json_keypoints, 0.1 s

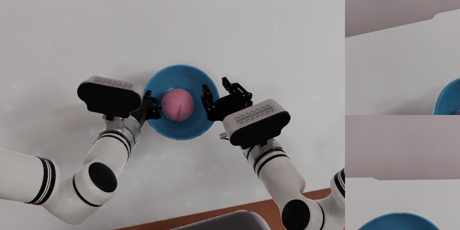R 361 -97 127, 81 21 -55, 19 -98 -8, 35. L 378 40 110, 57 -30 -76, -40 -92 7, 5. Camera 109 36 1068, 22 -4 -97, -18 -98 0
{"right": {"points": [263.8, -121.7, 192.5, 355.9, -70.3, 129.2, 366.5, -123.6, 124.8]}, "left": {"points": [309.8, 76.4, 201.6, 373.0, 28.5, 110.7, 382.9, 51.3, 108.9]}}

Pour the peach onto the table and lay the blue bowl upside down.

{"right": {"points": [265.8, -120.5, 188.0, 357.8, -69.1, 124.5, 368.4, -122.4, 120.2]}, "left": {"points": [309.5, 76.3, 201.5, 373.8, 30.6, 110.5, 381.7, 48.9, 109.1]}}
